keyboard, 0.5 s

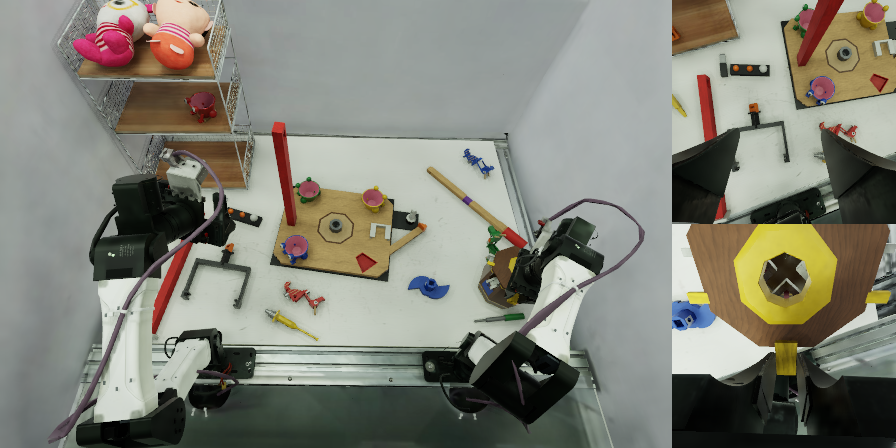R 442 815 297, 11 97 23, 90 0 -44, 20. L -239 658 398, 32 57 76, 94 -10 -32, 86. Camera 953, 2 86 51, 100 -3 0

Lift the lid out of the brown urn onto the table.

R> a3 r38 s3 k1 j1 x20
